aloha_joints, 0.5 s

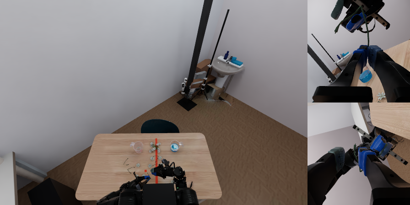R joints -3 10 -3 121 81 -33 -75, 188 30 273, 7 96 -26, -19 -24 -95, 21. L joints -5 -48 57 77 -1 17 -76, 167 63 210, 34 -88 33, -64 -47 -60, 3. Camera -94 13 1249, 69 0 -72, -1 -100 -2
[-0.088, -0.830, 0.993, 1.352, -0.013, 0.290, -1.330, 0.03, -0.048, 0.167, -0.049, 2.108, 1.408, -0.582, -1.316, 0.23]

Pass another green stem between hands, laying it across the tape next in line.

[-0.093, -0.813, 0.991, 1.341, -0.014, 0.298, -1.337, 0.00, -0.056, 0.153, -0.063, 2.106, 1.392, -0.572, -1.306, 0.21]
